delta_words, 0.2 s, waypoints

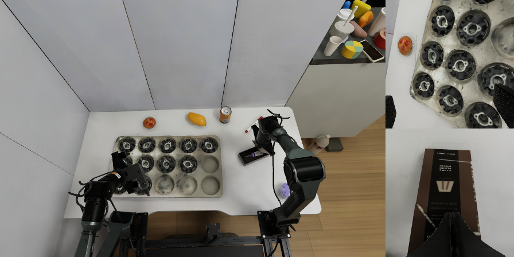R 304 950 442, 11 99 4, 40 -1 -91, 0. L -265 815 296, 13 77 63, 35 56 -75, 93. Camera 1082, -2 87 50, 100 3 0

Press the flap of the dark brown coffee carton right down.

R left 27 down 22 near 7 tipaway 1 cw 1 tipleft 2 L right 0 tipaway 0
